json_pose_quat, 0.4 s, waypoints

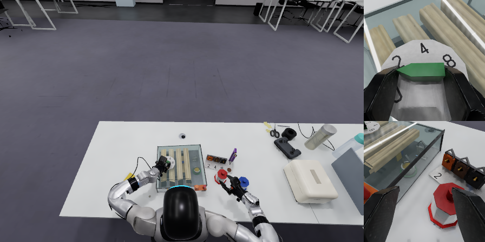R 213 -244 154, 78 48 -40, 52 -85 0, 49. L 349 76 98, 71 -39 -58, -48 -88 0, 41. Camera -108 13 1027, 65 -3 -76, -3 -100 2
{"right": {"position": [0.213, -0.244, 0.154], "rotation": [0.148, -0.805, -0.226, -0.529], "gripper": 0.049}, "left": {"position": [0.349, 0.076, 0.098], "rotation": [0.114, 0.860, -0.222, 0.445], "gripper": 0.041}}

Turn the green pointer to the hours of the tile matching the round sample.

{"right": {"rotation": [0.149, -0.804, -0.227, -0.529], "gripper": 0.050}, "left": {"position": [0.351, 0.076, 0.098], "rotation": [0.180, 0.816, -0.354, 0.420], "gripper": 0.000}}
